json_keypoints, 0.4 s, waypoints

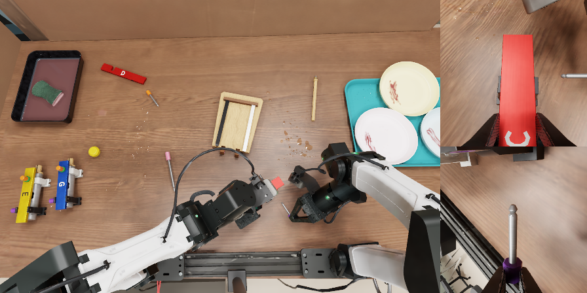R 114 -143 57, -36 56 -75, 29 -70 -66, 12. L 168 -42 88, 35 -61 -71, -87 -50 0, 26. Camera 63 38 795, 33 2 -95, -2 -100 -3
{"right": {"points": [156.4, -209.6, 147.2, 109.1, -131.5, 67.7, 118.2, -153.5, 46.9]}, "left": {"points": [126.2, 31.8, 173.5, 148.5, -53.1, 88.5, 188.2, -30.1, 88.4]}}

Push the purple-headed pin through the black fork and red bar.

{"right": {"points": [163.9, -196.2, 152.1, 114.7, -118.4, 74.3, 121.9, -130.7, 60.2]}, "left": {"points": [126.3, 31.8, 173.5, 160.0, -46.7, 88.7, 177.3, -36.7, 88.6]}}
